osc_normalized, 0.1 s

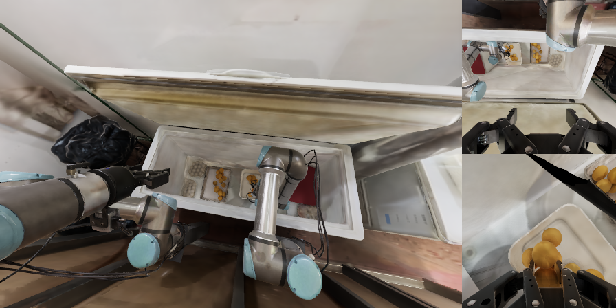R 359 -173 138, -4 8 -100, 63 78 4, 39. L 263 201 1045, 49 -2 -87, 4 100 0, 87. Camera 172 -72 1448, 36 11 -92, 11 -99 -8

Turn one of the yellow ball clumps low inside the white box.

[0.001, -0.002, -0.053, 0.000, 0.000, 0.000, 1.00, 0.000, 0.000, 0.000, 0.000, 0.000, 0.000, -1.00]
